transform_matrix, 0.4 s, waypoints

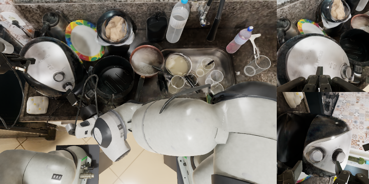R 288 256 240, 72 64 -26, 9 29 95, 68. L 389 386 362, 45 -31 -84, -54 -84 2, 0. Camera 71 -21 974, 29 -1 -96, -2 -100 0
right matrix: -0.687 0.089 0.721 0.288 0.710 0.290 0.641 0.256 -0.152 0.953 -0.263 0.240; gripper: 0.068
left matrix: 0.707 -0.545 0.451 0.389 -0.446 -0.838 -0.313 0.386 0.549 0.020 -0.836 0.362; gripper: 0.000

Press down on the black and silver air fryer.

right matrix: -0.683 0.090 0.725 0.323 0.711 0.308 0.632 0.285 -0.166 0.947 -0.274 0.218; gripper: 0.067
left matrix: 0.503 -0.792 0.346 0.426 -0.649 -0.610 -0.454 0.403 0.571 0.004 -0.821 0.341
